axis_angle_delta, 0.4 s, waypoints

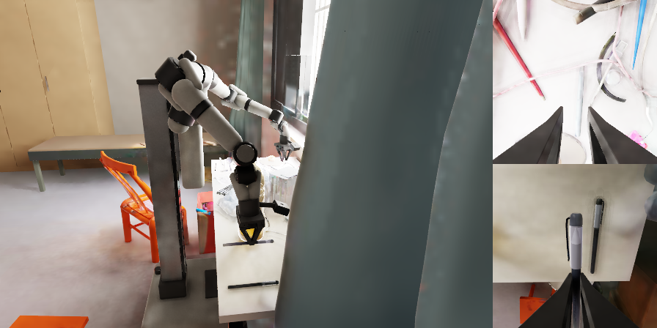R 161 -545 124, 6 -4 -100, 1 -100 4, 7. L 465 241 84, 0 -3 -100, -93 -37 1, 24. Camera 46 -1248 614, 13 93 -34, 99 -14 0

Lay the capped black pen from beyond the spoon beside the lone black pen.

right position: 0.5 -1.0 -7.6; rotation: -0.96 0.05 -0.29 3.4; gripper: 0.0
left position: 0.2 0.5 -3.4; rotation: 0.93 0.30 -0.23 1.9; gripper: 2.4
